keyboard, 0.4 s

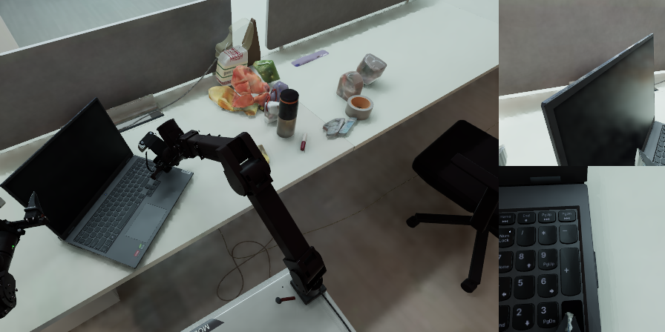R -305 821 708, -61 75 27, 41 1 91, 0. L -555 624 428, -22 2 98, 98 -2 22, 87. Camera 852, 0 76 65, 100 0 0

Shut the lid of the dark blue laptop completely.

R> a2 r46 s1 k1
